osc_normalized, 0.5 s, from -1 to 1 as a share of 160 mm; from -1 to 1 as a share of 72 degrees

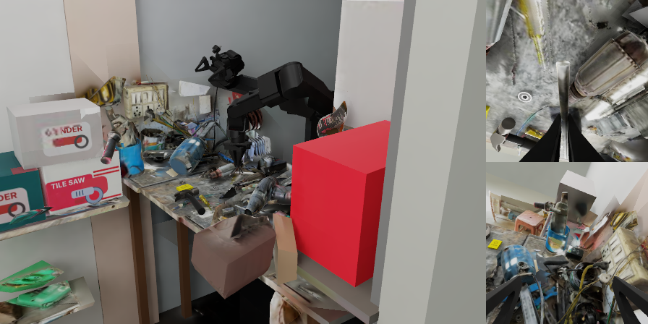R 341 -299 392, 93 1 -36, 12 -95 30, 99. L 429 108 101, 9 10 -99, -61 80 2, 6. Camera 1378 1548 740, -53 -78 -34, -83 56 0

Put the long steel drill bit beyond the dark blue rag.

[0.000, 0.000, 0.000, 0.000, 0.000, 0.000, -0.98, 0.722, 0.326, -0.193, -0.014, -0.003, 0.497, 1.00]
